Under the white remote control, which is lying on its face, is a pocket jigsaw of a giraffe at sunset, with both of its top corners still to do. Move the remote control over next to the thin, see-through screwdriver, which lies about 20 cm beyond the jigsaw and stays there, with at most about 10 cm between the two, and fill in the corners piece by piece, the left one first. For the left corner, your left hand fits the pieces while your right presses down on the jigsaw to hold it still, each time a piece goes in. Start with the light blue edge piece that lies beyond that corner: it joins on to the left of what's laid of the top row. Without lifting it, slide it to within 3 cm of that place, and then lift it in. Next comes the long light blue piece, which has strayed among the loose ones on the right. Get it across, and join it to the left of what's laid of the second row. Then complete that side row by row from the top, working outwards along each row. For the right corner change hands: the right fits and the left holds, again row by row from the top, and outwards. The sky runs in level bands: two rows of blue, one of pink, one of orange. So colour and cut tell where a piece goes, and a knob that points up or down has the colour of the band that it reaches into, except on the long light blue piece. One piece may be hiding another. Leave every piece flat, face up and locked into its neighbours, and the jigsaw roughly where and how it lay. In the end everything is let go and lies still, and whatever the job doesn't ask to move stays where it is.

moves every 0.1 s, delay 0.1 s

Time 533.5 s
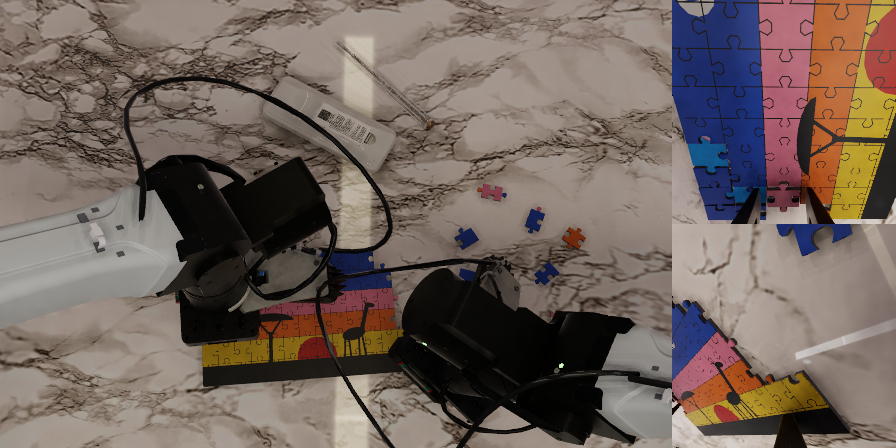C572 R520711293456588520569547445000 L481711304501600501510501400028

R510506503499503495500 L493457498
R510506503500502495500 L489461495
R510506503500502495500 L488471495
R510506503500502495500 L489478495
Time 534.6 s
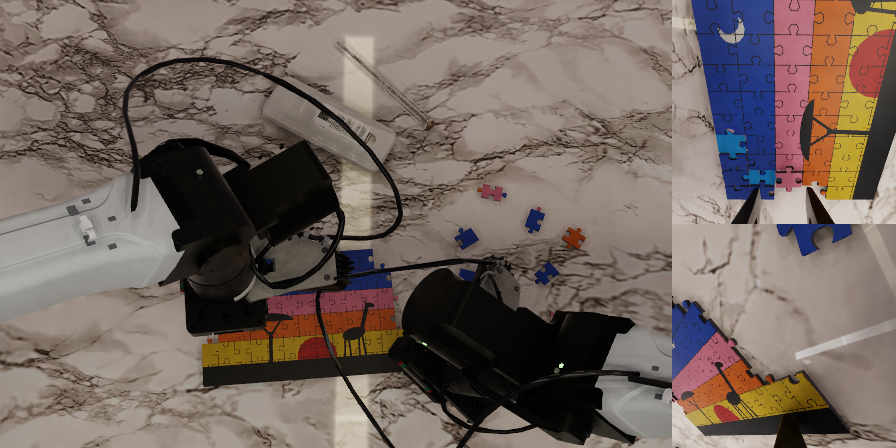C572 R520711293456588520569547445000 L482706305503600501510501400028

R510506503500502495500 L487491494499500503500
R510506503500502495500 L487491494498500503500
R510506503500502495500 L488489494498500503500
R510506503500503495500 L490488496
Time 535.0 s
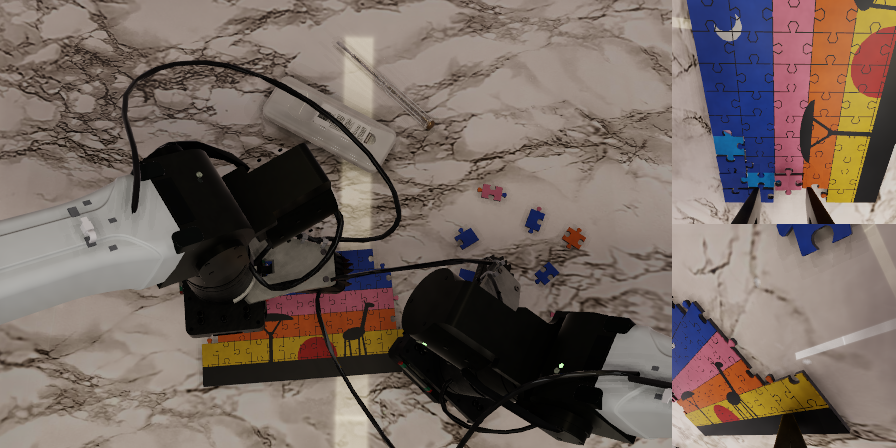C572 R520711293456588520569547445000 L481707305502600501510501400028

R510506502499503495500 L491488496
R510506503500502495500 L492491497
R510507503500502495500 L494495498
R510506503500502495500 L497499500
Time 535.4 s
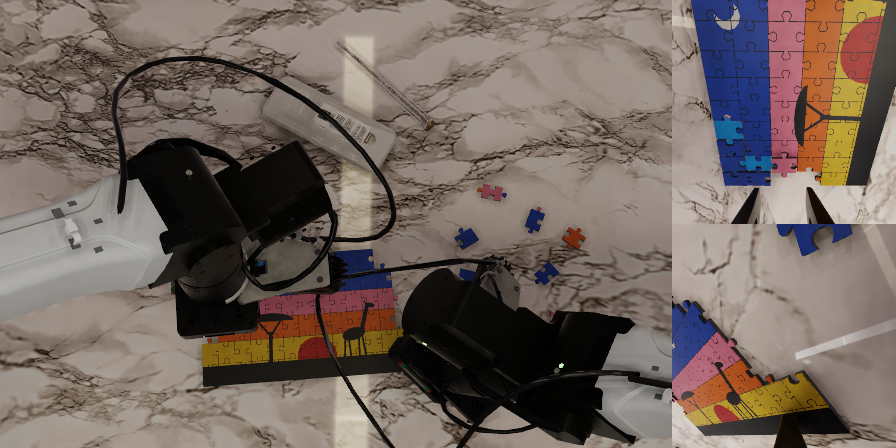C572 R520711293456588520569547445000 L480704303501600501510501400028

R510506503500503495500
R510506503499503495500
R510506503500502495500 L502501502
R510506503500502495500 L502501502
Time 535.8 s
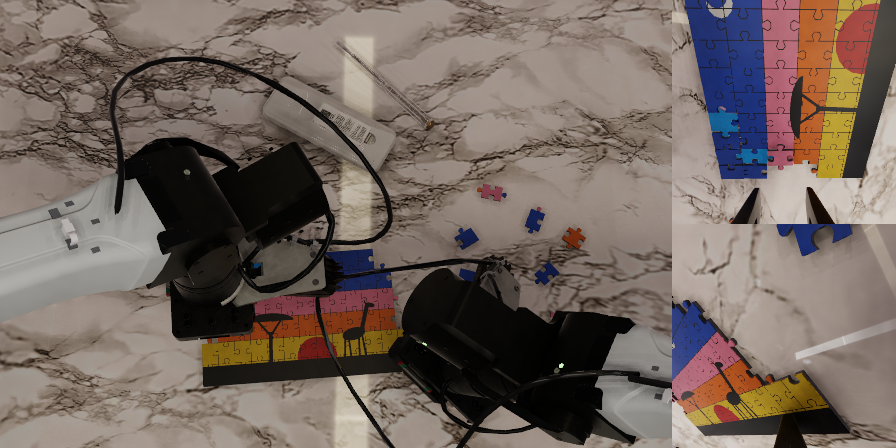C572 R520711293456588520569547445000 L479704303500600500509500400028

R510506502500502495500 L502501501
R510506503499503495500 L503501501
R510507503499503495500 L503501501
R510506503500502495500 L502501502
R510506502500502495500 L502501502
R510506502500502495500 L501492501501500500495
R510506503499503495500 L500483500501500500495
R510506503500503495500 L500491501501499500495
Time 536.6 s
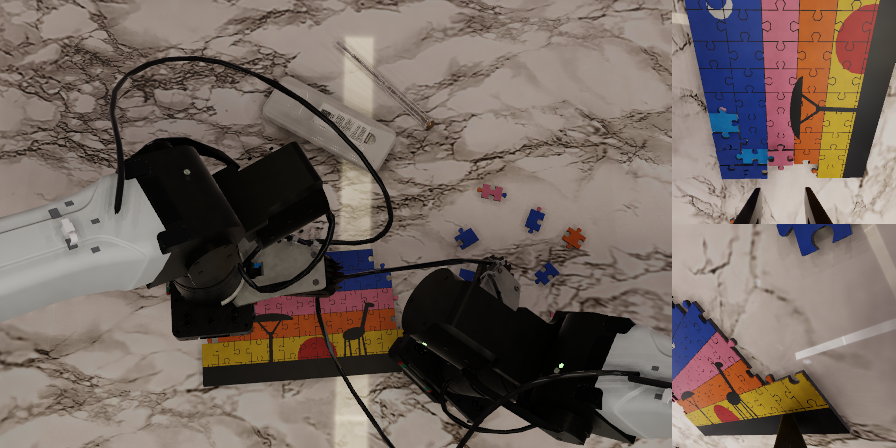C572 R520711293456588520569547445000 L479703303501600500509500400023

R510506503500502495500 L498500501500499500495
R510506503500502495500 L496508500500499501495
R510507502499502495500 L496512499500499501495
R510506503499503495500 L496515499500499501495
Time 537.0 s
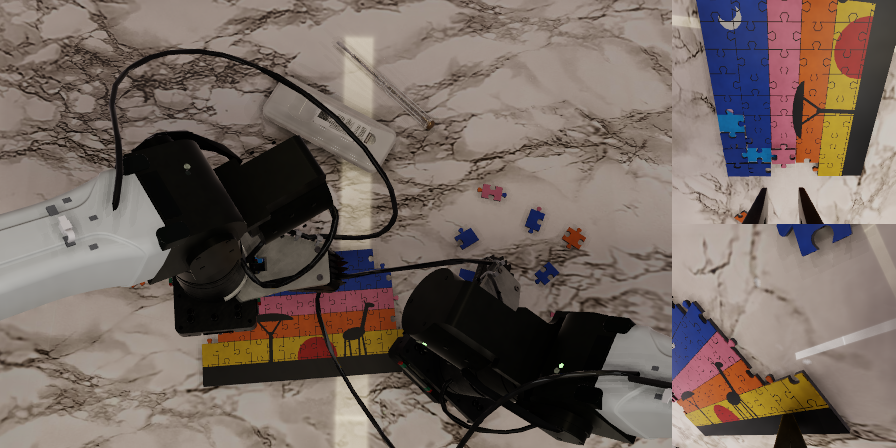C572 R520711293456588520569547445000 L480702304501600501509501400018

R510506503500503495500 L495518498499499502495
R510506503500502495500 L495519498499499502495
R510506503500502495500 L495517498499499502495
R510506503500502495500 L494519498499499503495
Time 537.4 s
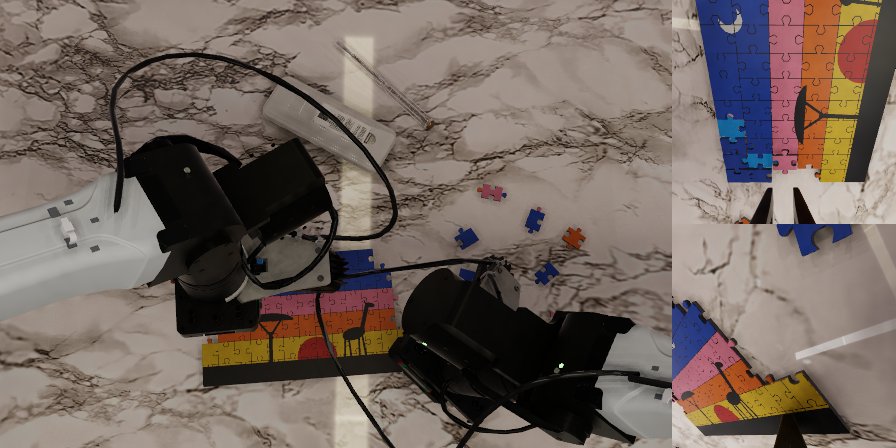C572 R520711293456588520569547445000 L480704304503600502509501400010

R510506503499503495500 L493521497499499503495
R510506502499503495500 L493519497498499503495
R510506502500502495500 L492517497498499504500
R510506502500502495500 L493514497498499503500
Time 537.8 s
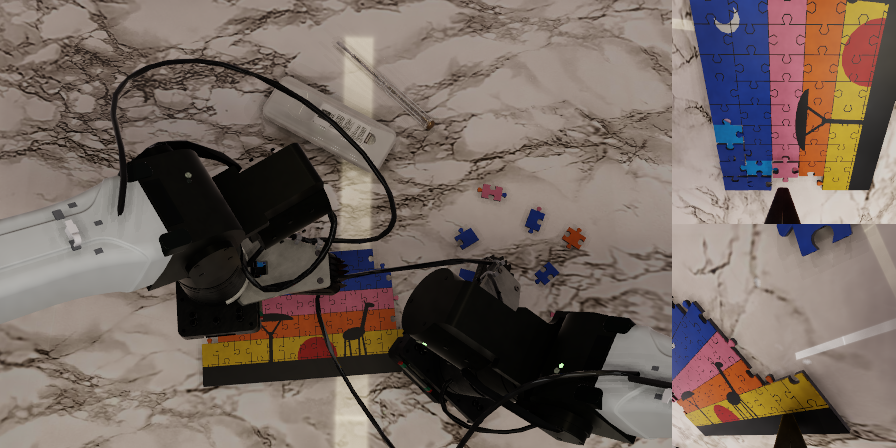C572 R520711293456588520569547445000 L480705304503600501509501400000

R510506503500502495500 L494513497499499503500
R510507502499502495500 L494512497499499503500
R510506503500503495500 L493512497499499503500
R510506503500502495500 L493511497498499503500
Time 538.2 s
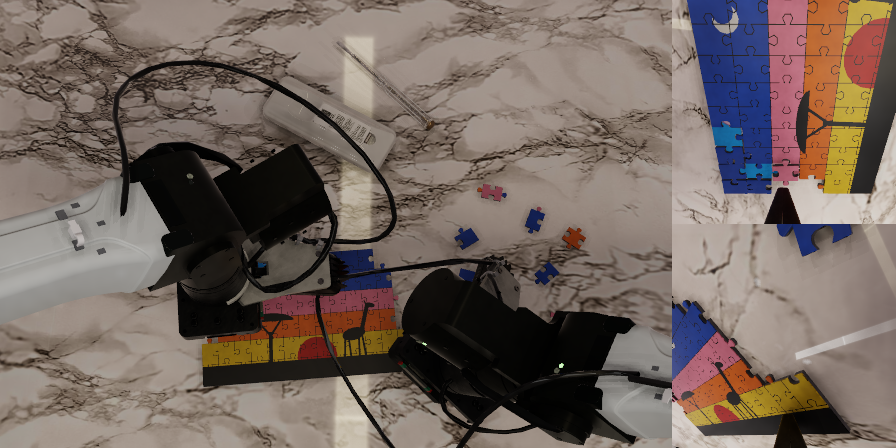C572 R520711293456588520569547445000 L480707304502600501509501400000

R510506502500502495500 L495508498
R510506502499502495500 L498504500
R510506503500502495500
R510506503500502495500
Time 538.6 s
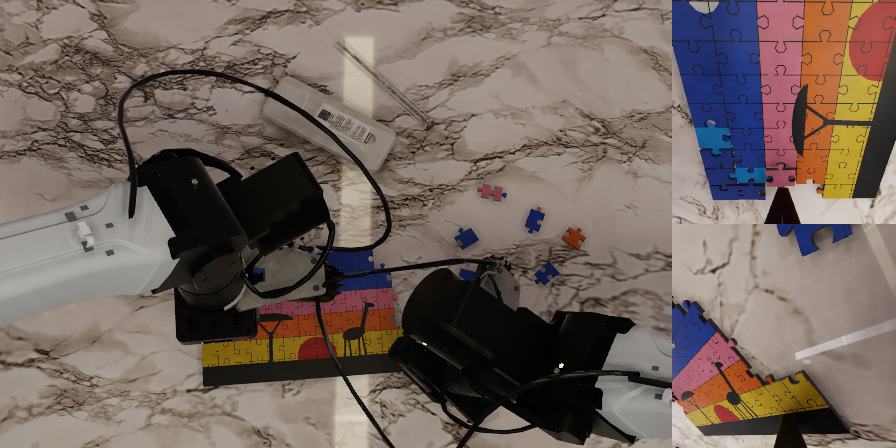C572 R520711293456588520569547445000 L479709303500600500509500400000

R510506502500502495500
R510506502499503495500
R510506503499503495500
R510506503500502495500 L499502501
R510506503500502495500 L500504501
R510507503500502495500 L500506501
R510506503500503495500 L500507501
R510506503499503495500 L500506501
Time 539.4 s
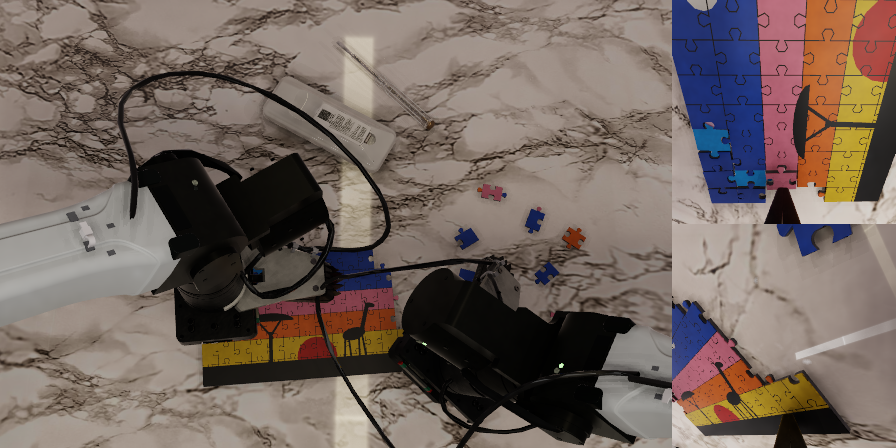C572 R520711293456588520569547445000 L479710303500600500509500400000

R510506503500502495500 L500505501
R510506503500502495500 L501503501
R510506502500502495500 L501503501
R510506502499502495500 L501502501
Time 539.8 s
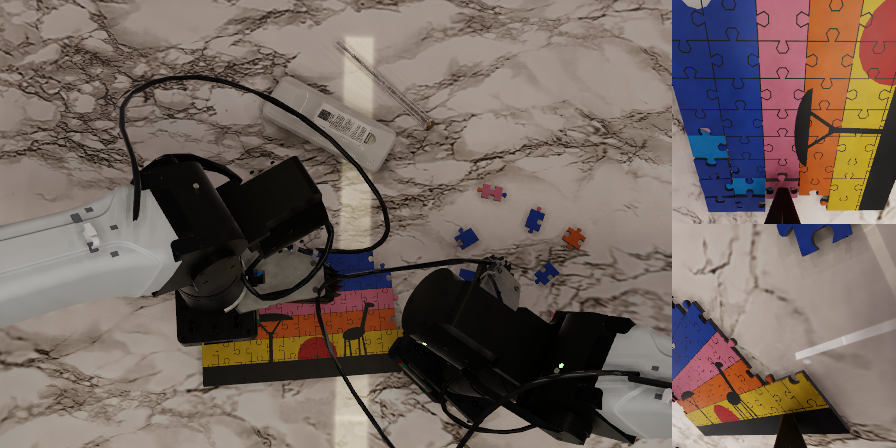C572 R520711293456588520569547445000 L479711303500600500509500400000

R510506503500503495500
R510506503500502495500
R510506503500502495500
R510506502499502495500
R510506502499502495500
R510506502500503495500
R510506503500502495500
R510506503499502495500
R510506502500502495500
R510506503500503495500
R510507503499503495500
R510506503499502495500
R510506503500502495500 L499501500
R510506503500502495500 L497501499
R510506502499503495500 L497501499
R510506502499503495500 L496501499
R510506503500502495500 L496501499
R510507502500502495500 L496501499
R510506503500502495500 L496501499
R510506503500502495500 L496501499
R510506503499502495500 L496501499
R510506502499503495500 L496501499
R510507502499503495500 L496501499
R510506503500502495500 L496501499
R510506503500502495500 L496501499
R510506503500502495500 L496501499
R510506502499502495500 L496501499
R510506502499503495500 L496501499
R510506502499503495500 L496501499
R510506502500502495500 L496501499
R510507503500502495500 L496501499
R510506503500502495500 L496501499
R510506503500502495500 L496501499
R510506503499503495500 L496501499
R510506502499503495500 L496501499
R510507502500502495500 L496501499
R510506503500502495500 L495501499
R510506503500502495500 L495501499
R510506502500502495500 L495501499
R510506503499503495500 L495501499
R510507503499503495500 L495501499
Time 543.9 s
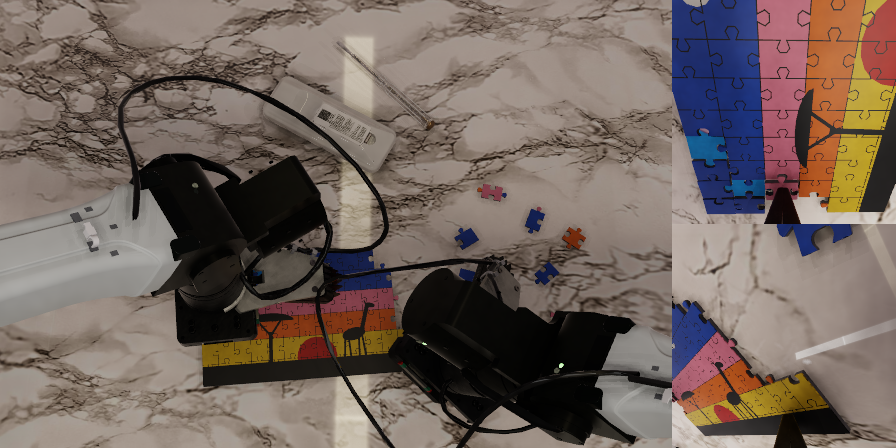C572 R520711293456588520569547445000 L479711303501600499510499400000

R510506502500502495500 L495501498
R510506503500502495500 L495501498
R510506503500502495500 L496501498
R510506502499502495500 L496501498
R510506502499503495500 L495501498
R510506502499503495500 L495501498
R510506502500502495500 L495501498
R510506502500502495500 L495501498
R510506503500502495500 L496501498
R510506503500502495500 L495501498
R510506502500502495500 L495501498
R510506502499502495500 L495501498
R510506503499503495500 L495501498
R510506503500502495500 L496501499
R510506502500502495500 L496501499
R510506502499502495500 L495501499
R510506502499502495500 L494501499
R510506502500502495500 L494501499
R510506503500502495500 L495501498
R510506502500502495500 L495501498
R510506502499502495500 L495501499
R510506502499502495500 L495501499
R510507503500502495500 L494501499
R510507502500502495500 L495501498
R510506502500502495500 L495501498
R510506503499503495500 L495501499
R510506503500502495500 L495501499
R510507502500502495500 L495501498
R510506502500502495500 L495501498
R510506502499502495500 L495501498
R510506503500502495500 L494501498
R510507502500502495500 L495501499
R510506502500502495500 L495501499
R510506502500502495500 L495501498
R510506503499502495500 L498500499
R510506503499502495500 L501500500
R510506502500502495500 L501496500
R510506502499503495500 L501493501
R510507502499503495500 L501493501
R510506502500502495500 L502494501
R510506503500502495500 L502483501
R510506503499502495500 L502472501
R510506502499502495500 L502463501
R510506502500502495500 L502457501
R510506502499502495500 L499461500
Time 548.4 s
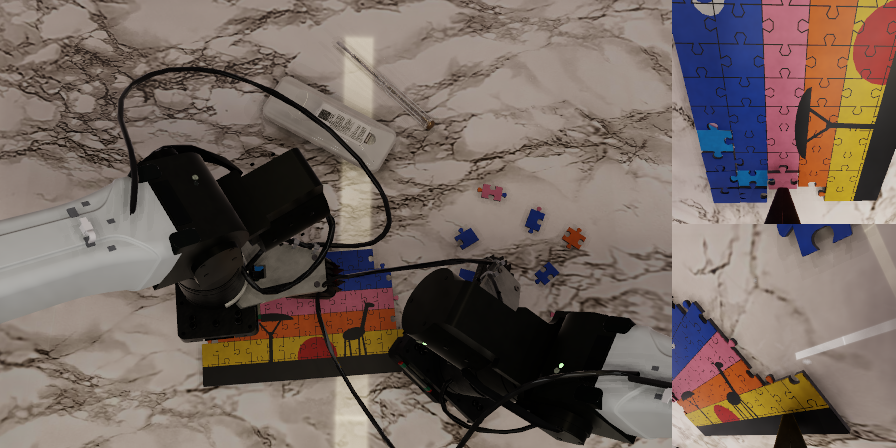C572 R520711293456588520569547445000 L480707304501600499510499401000

R510506503500502495500 L497466498
R510506502500502495500 L498474498
R510506502499502495500 L500479500502500498500
R510506502499502495500 L503482502503500497500
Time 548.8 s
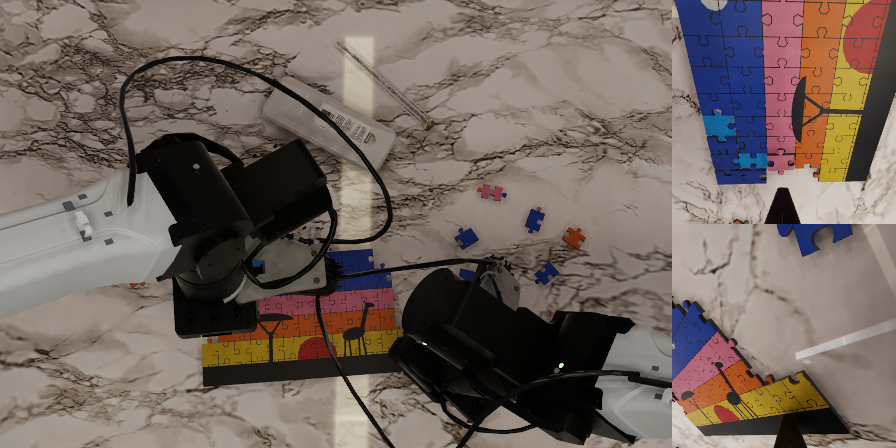C572 R520711293456588520569547445000 L478706303498600497510497401000

R510506502499502495500 L504484502503500497500
R510506503500502495500 L504487502503501497500
R510506502500502495500 L504490502503501497500
R510506503500502495500 L504490502503501497500
R510506502499502495500 L503490502503501497500
R510506502499502495500 L502490501503501498500
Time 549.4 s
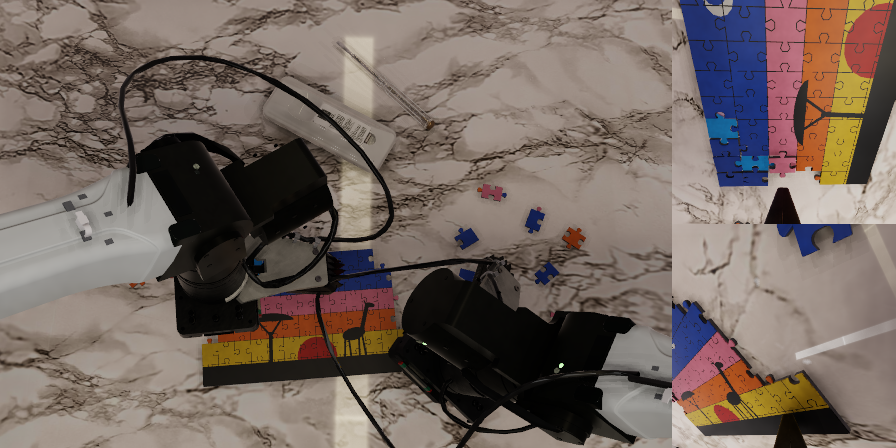C572 R520711293456588520569547445000 L479706304499600498510498401000

R510506502499502495500 L501490500
R510506502500502495500 L500490499
R510506502500502495500 L500490499
R510506503500502495500 L499490499
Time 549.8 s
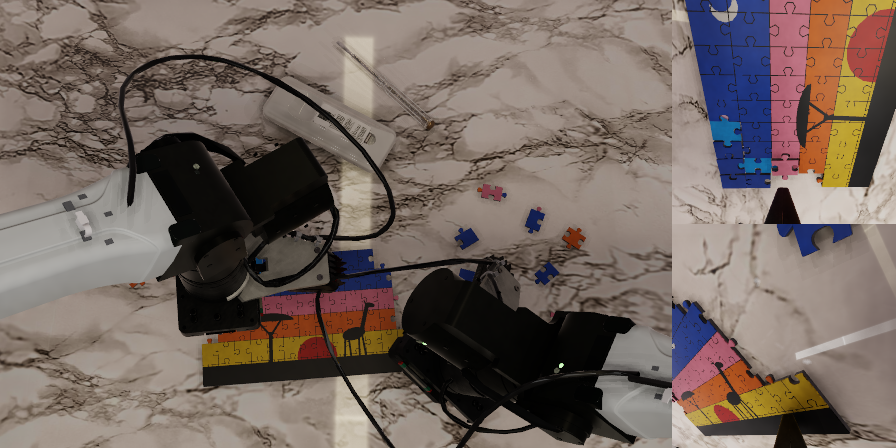C572 R520711293456588520569547445000 L479706304499600499510499401000

R510506502499502495500 L500490498
R510506502499502495500 L500491498
R510506502500502495500 L500494498
R510506502500502495500 L498498499
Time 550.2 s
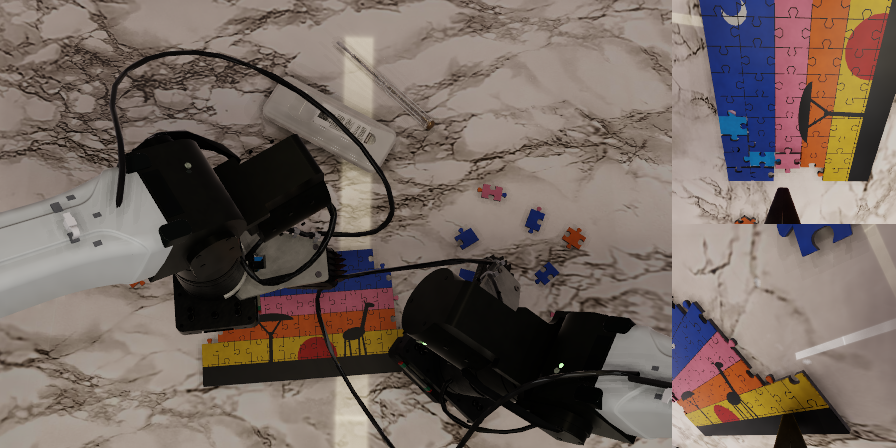C572 R520711293456588520569547445000 L480703305502600501510501401000

R510506502500502495500 L498501499
R510506503500502495500 L498502498
R510506502500502495500 L498502498
R510506502499502495500 L499502499
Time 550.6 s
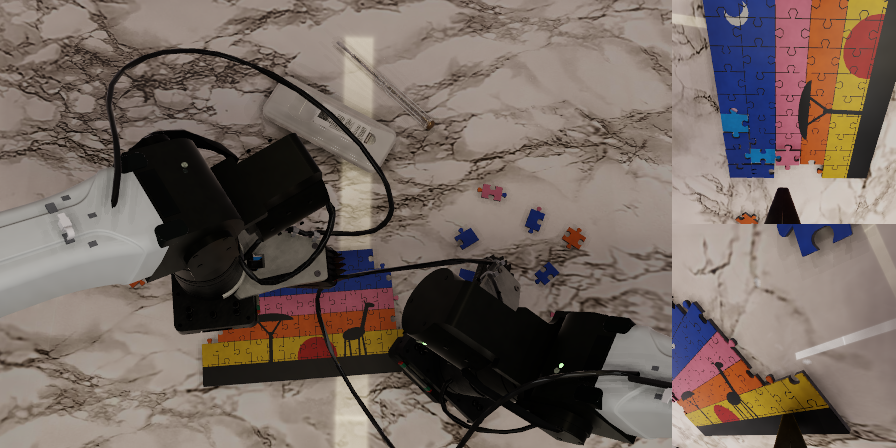C572 R520711293456588520569547445000 L479703304501600501510501401000

R510506502499502495500 L499502499
R510506502500502495500
R510506502500502495500
R510506502500502495500 L499494499
R510506502499502495500 L498487497
R510506502499502495500 L499495497
R510506502500502495500 L502501499
R510506502500502495500 L505505500
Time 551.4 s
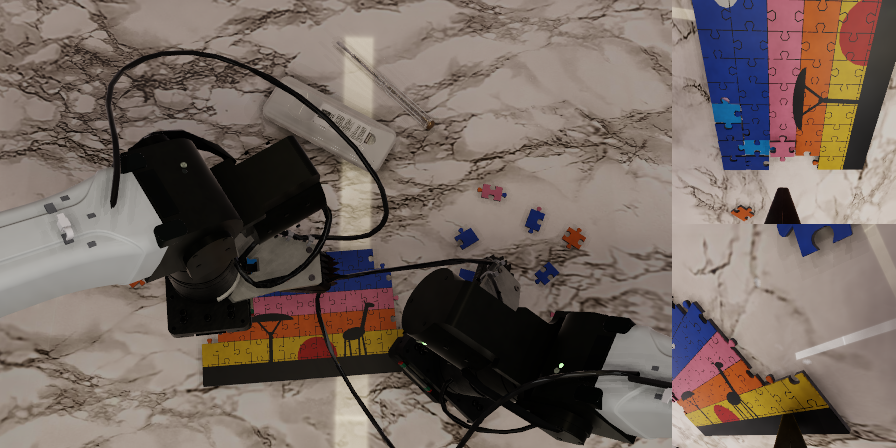C572 R520711293456588520569547445000 L478703303499600499510499401000

R510506502499502495500 L506509500
R510506502499502495500 L507510501
R510506502500502495500 L509510502501500497500
R510506502500502495500 L509511502501500497500
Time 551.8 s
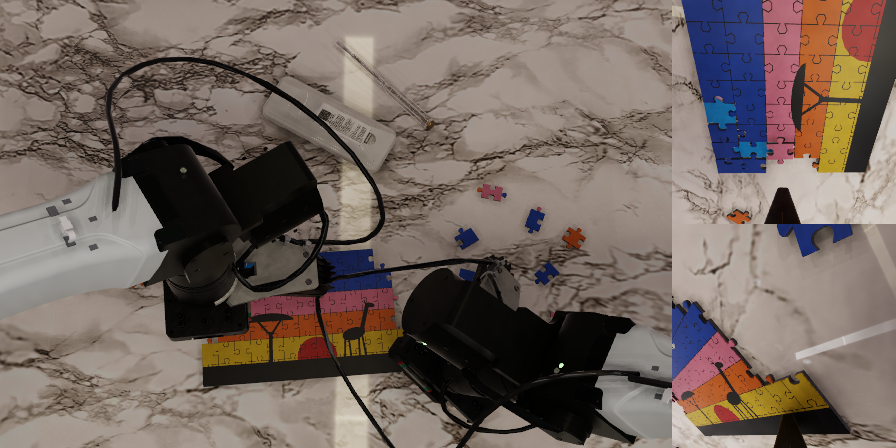C572 R520711293456588520569547445000 L477705303498600499510499401000

R510506502500502495500 L509509502
R510506502499502495500 L508511501
R510506503499502495500 L507513501
R510506502500502495500 L507512501
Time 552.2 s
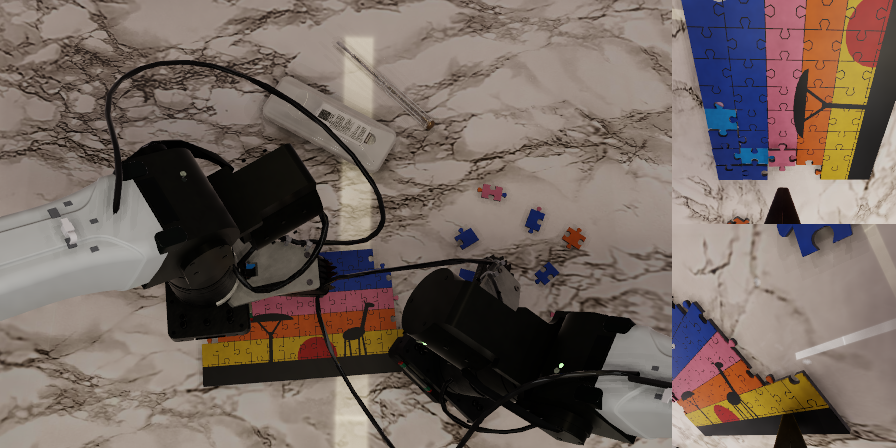C572 R520711293456588520569547445000 L478706303500600500510500401000

R510506502500502495500 L507511500
R510506502499502495500 L507509501
R510507502499502495500 L506509500
R510506503500502495500 L506509500
R510506502500502495500 L506509500
R510506502500502495500 L505508500
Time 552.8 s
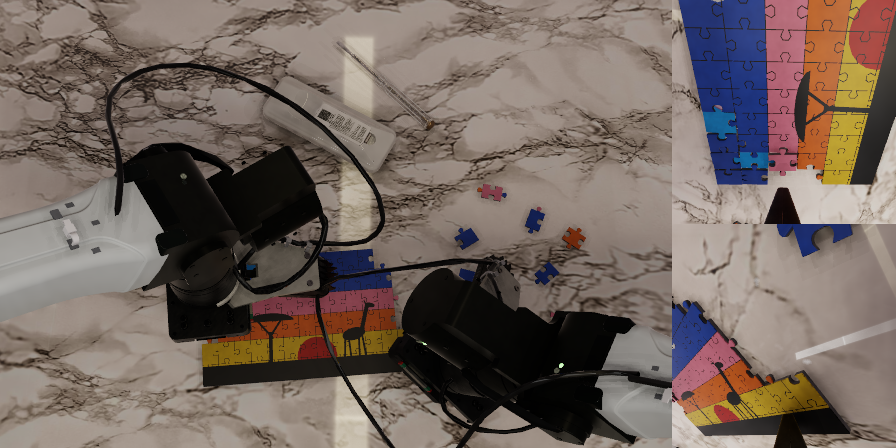C572 R520711293456588520569547445000 L478707303500600500511500401000

R510506502499502495500 L504505499
R510506502499502495500 L503501500
R510506502499502495500
R510506502500502495500
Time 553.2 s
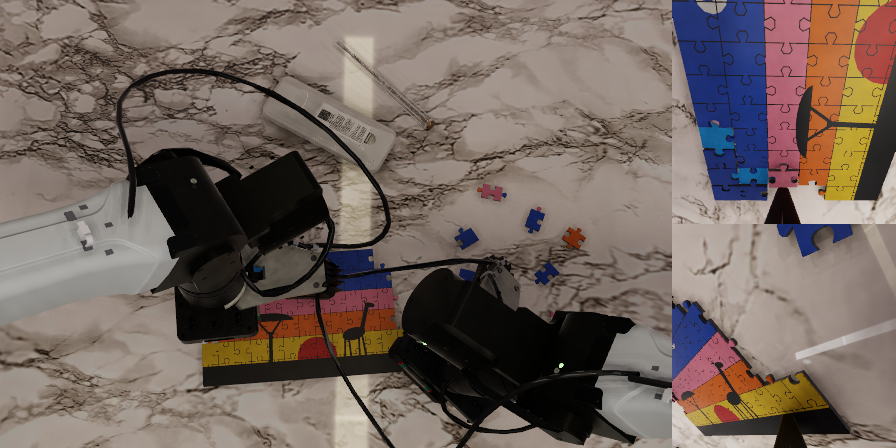C572 R520711293456588520569547445000 L479709303500600500510500401000

R510506502500502495500
R510506503500502495500
R510506503499502495500 L499502500
R510506502500502495500 L499504500
R510506502499503495500 L499506500
R510506502499503495500 L498508499
R510506502500502495500 L498508500
R510506503500502495500 L499507499
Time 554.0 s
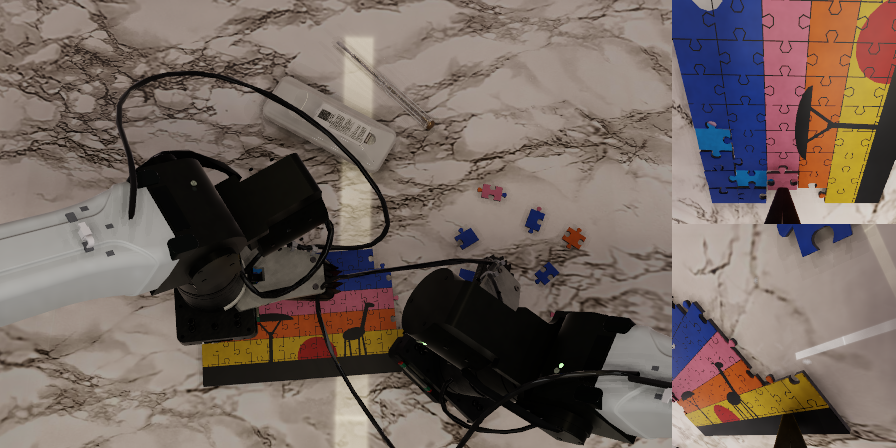C572 R520711293456588520569547445000 L479710303500600500510500401000

R510506503499502495500 L499506500
R510506502499502495500 L499505500
R510506502499502495500 L498504499
R510506502499503495500 L498503499
